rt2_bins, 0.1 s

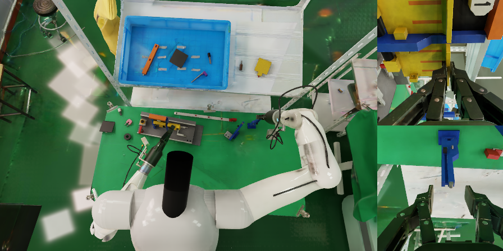R 453 -456 190, 34 1 -94, -1 100 0, 43. L 408 37 144, 85 -52 0, 0 0 100, 5. Camera 40 -42 1347, 30 -1 -95, -1 -100 1

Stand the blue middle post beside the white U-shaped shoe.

0 130 127 125 128 127 128 138 128 128 128 128 128 128 255
